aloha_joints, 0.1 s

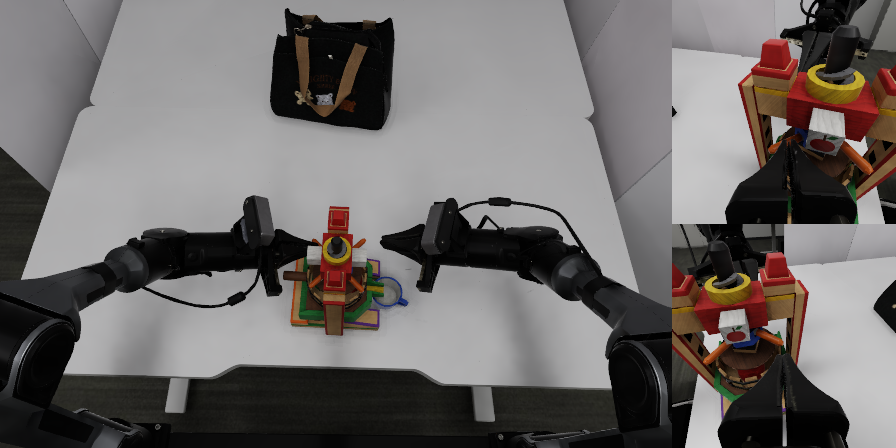R joints 3 94 -43 -93 -57 46, 300 -86 178, 23 88 -42, 97 -25 0, 0. L joints -18 95 -41 80 -52 -41, 291 41 164, 23 -89 -40, -97 -25 0, 0. Camera -3 -9 848, 44 1 -90, 3 -100 0
[-0.311, 1.650, -0.721, 1.405, -0.907, -0.724, 0.00, 0.057, 1.644, -0.749, -1.616, -0.988, 0.811, 0.00]

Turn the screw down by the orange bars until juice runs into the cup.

[-0.334, 1.667, -0.755, 1.396, -0.880, -0.738, 0.00, 0.057, 1.644, -0.749, -1.616, -0.988, 0.811, 0.00]
